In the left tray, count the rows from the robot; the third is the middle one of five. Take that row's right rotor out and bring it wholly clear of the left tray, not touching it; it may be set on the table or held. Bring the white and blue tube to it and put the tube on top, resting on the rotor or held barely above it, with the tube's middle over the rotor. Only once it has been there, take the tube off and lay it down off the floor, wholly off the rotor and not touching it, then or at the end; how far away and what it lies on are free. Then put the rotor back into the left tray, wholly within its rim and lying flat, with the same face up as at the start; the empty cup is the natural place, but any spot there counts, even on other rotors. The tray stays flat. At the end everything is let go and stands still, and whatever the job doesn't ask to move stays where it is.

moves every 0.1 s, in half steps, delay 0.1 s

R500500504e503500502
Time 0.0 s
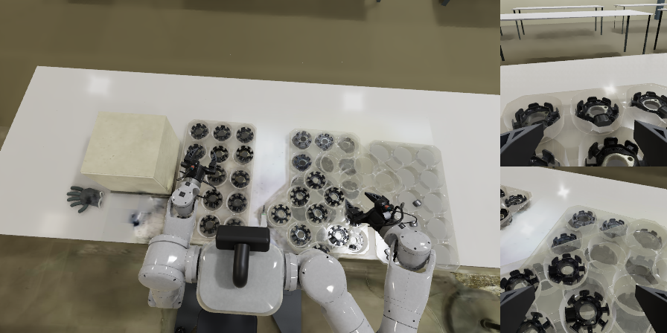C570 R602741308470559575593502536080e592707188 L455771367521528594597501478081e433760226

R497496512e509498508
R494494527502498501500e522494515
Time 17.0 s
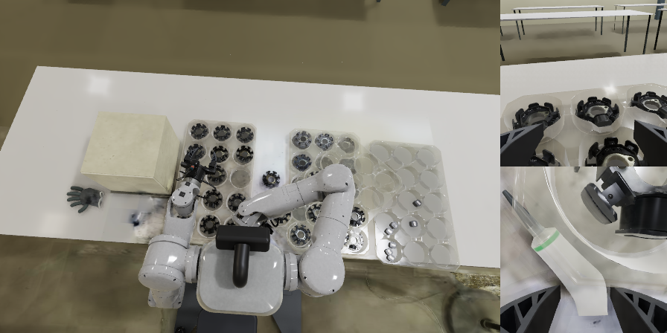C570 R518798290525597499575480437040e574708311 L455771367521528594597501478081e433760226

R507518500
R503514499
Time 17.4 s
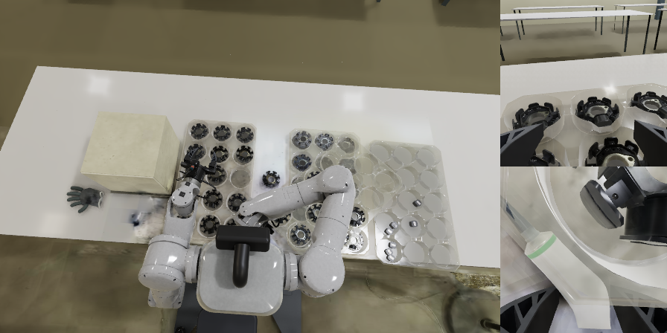C570 R519801290525597499575480436033e575709311 L455771367521528594597501478081e433760226

R501502498498500499478
R501500498498500499479
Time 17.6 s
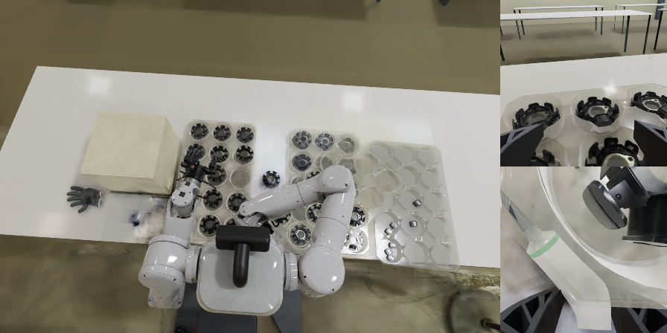C570 R519801290525597499575480436032e575709311 L455771367521528594597501478081e433760226

R498494496500500500479
R493488496
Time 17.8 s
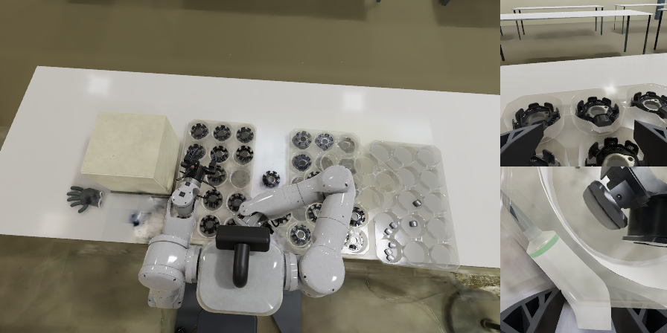C570 R519800290525597499574480436032e575709311 L455771367521528594597501478081e433760226

R488480497500496500490
R481476501500492500490
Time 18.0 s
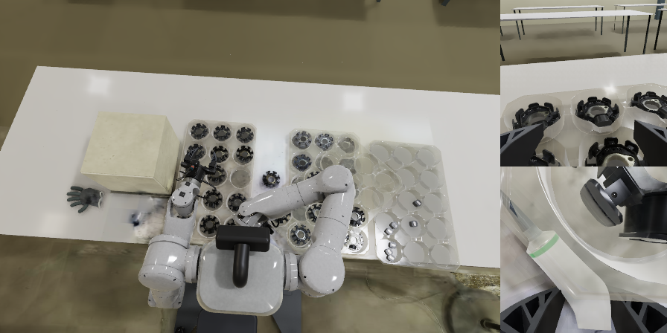C570 R518799290526597499575480437032e574708311 L455771367521528594597501478081e433760226

R481474501500488500490
R482472499500488500490
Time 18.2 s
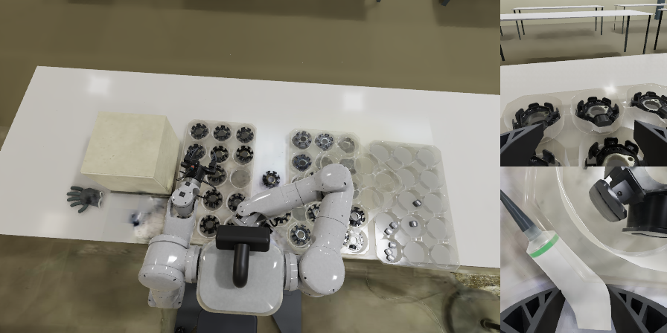C570 R516796290526597500577480440032e572707312 L455771367521528594597501478081e433760226

R484472500500488500490
R485470503500488500490
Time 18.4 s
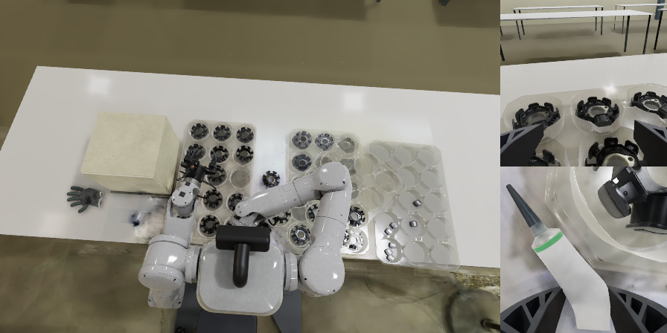C570 R515794290526597501579480443031e570705313 L455771367521528594597501478081e433760226

R486470504500488500490
R488474500500488500490
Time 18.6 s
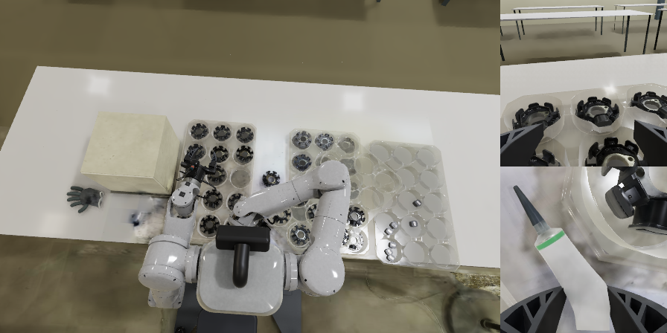C570 R514791291526597502581480446031e569703313 L455771367521528594597501478081e433760226

R488474500500488500490
R488474500500488500490
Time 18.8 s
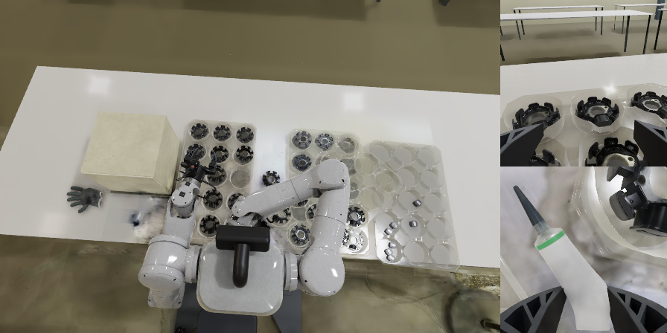C570 R513789291526597503584479449031e568701314 L455771367521528594597501478081e433760226

R490482501500494500490
R496492500
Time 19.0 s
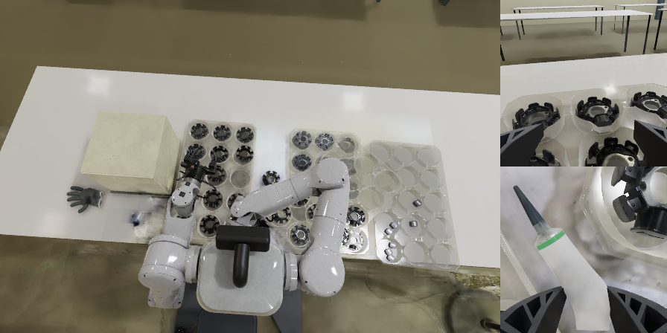C570 R512787291525597504585480451031e567700314 L455771367521528594597501478081e433760226

hold
hold
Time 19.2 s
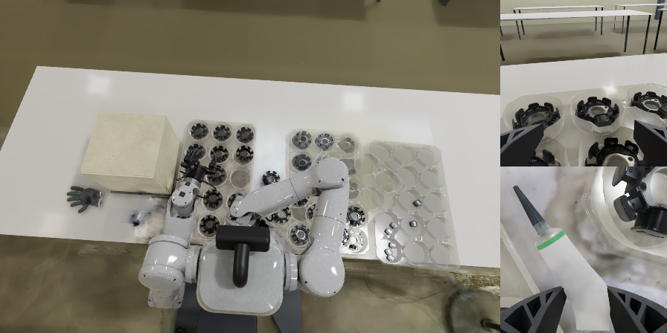C570 R512787291525597504585480451031e567700314 L455771367521528594597501478081e433760226

hold
R497502521503498499490e499496502
R492506578508494498490e500490500
R493508644515492497490e502482501
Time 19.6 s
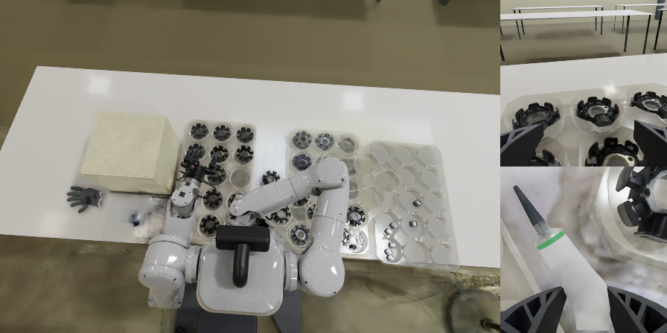C570 R511787297526596506586480453031e567699314 L455771367521528594597501478081e433760226

R502504677518494497490e504478500
R515496666516496496490e505480499
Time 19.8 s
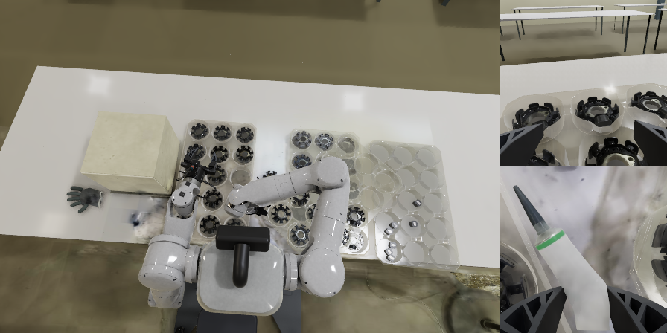C570 R510788315527596513588482456031e567697314 L455771367521528594597501478081e433760226

R517494614512498495490e503486499
R509496549505500499490e500494500
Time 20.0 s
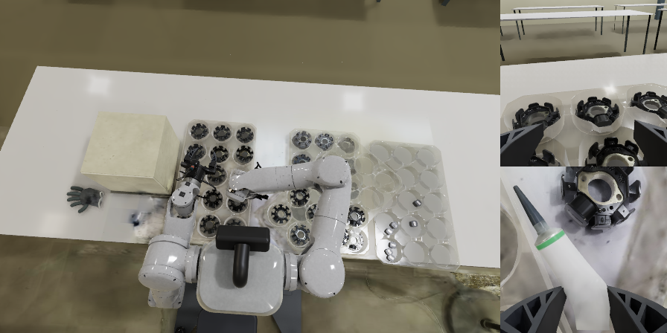C570 R512787328528594518588482456031e568696314 L455771367521528594597501478081e433760226

R503500511
hold
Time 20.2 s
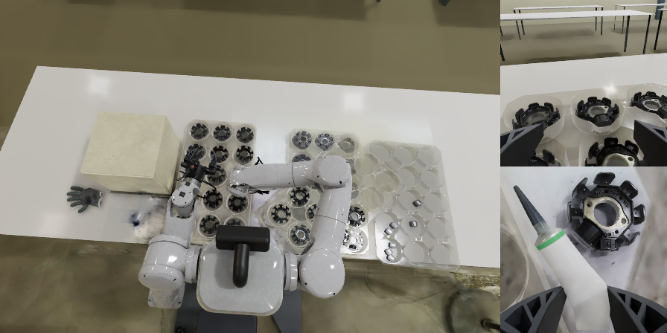C570 R512787329528594518588483455031e568695314 L455771367521528594597501478081e433760226

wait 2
R511502504
R523504509
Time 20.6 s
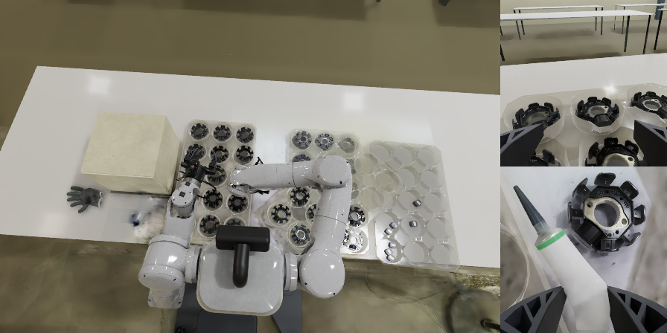C570 R513787329528594518588483456031e569695314 L455771367521528594597501478081e433760226

R528506512
R529506510
